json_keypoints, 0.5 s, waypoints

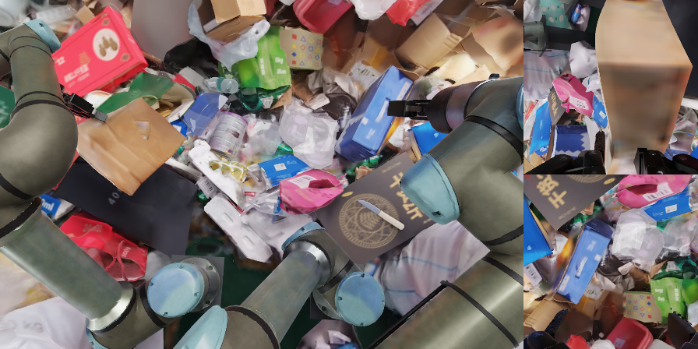R 373 -279 726, 49 -2 -87, 1 100 -2, 88. L 465 521 446, -21 -79 -57, 15 55 -82, 27. Camera 62 18 1253, 29 1 -96, 5 -100 0
{"right": {"points": [314.4, -276.3, 830.4, 372.0, -332.5, 726.3, 373.5, -224.9, 724.7]}, "left": {"points": [490.4, 616.1, 514.5, 468.4, 534.2, 426.5, 461.4, 508.2, 464.8]}}

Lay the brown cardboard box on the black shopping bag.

{"left": {"points": [382.7, 700.7, 439.4, 357.7, 611.1, 363.0, 354.9, 599.8, 379.9]}}
